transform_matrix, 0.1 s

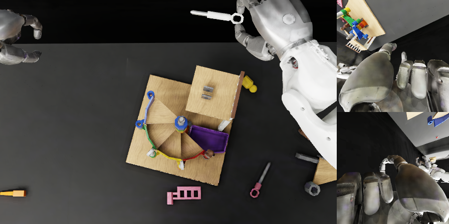R 594 -102 339, 44 36 -83, -90 9 -43, 18, tips -46 -81 194, -44 -106 194, -26 -77 96, -8 -80 90, 10 -86 79. L 565 331 251, 3 -26 -96, 99 12 0, 28, tips -48 77 194, -46 113 194, -25 79 99, -6 81 93, 14 87 84. Camera 260 33 1030, 20 0 -98, 2 -100 0
right matrix: 0.077 -0.896 0.437 0.594 -0.929 0.094 0.357 -0.102 -0.361 -0.434 -0.825 0.339; gripper: 0.018; thumb: -0.046 -0.081 0.194; index: -0.044 -0.106 0.194; middle: -0.026 -0.077 0.096; ring: -0.008 -0.080 0.090; little: 0.010 -0.086 0.079
left matrix: -0.116 0.993 0.029 0.565 0.957 0.120 -0.265 0.331 -0.266 -0.003 -0.964 0.251; gripper: 0.028; thumb: -0.048 0.077 0.194; index: -0.046 0.113 0.194; middle: -0.025 0.079 0.099; ring: -0.006 0.081 0.093; little: 0.014 0.087 0.084

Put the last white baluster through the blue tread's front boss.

right matrix: 0.248 -0.894 0.374 0.554 -0.948 -0.145 0.282 -0.068 -0.198 -0.425 -0.884 0.364; gripper: 0.000
left matrix: -0.117 0.993 0.029 0.565 0.957 0.121 -0.265 0.330 -0.267 -0.003 -0.964 0.251; gripper: 0.030; thumb: -0.048 0.077 0.193; index: -0.045 0.112 0.194
